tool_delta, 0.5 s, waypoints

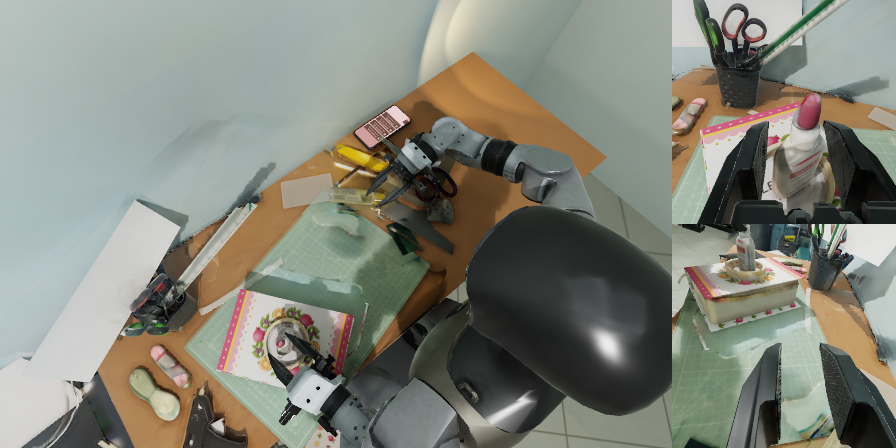R 72 602 306, -76 27 -59, -65 -18 74, 23. L -90 613 46, -74 16 65, 64 -15 76, 36. Camera 770, 0 92 39, 100 0 0

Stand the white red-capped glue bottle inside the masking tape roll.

R500500500500500500499 L507501481499501500510
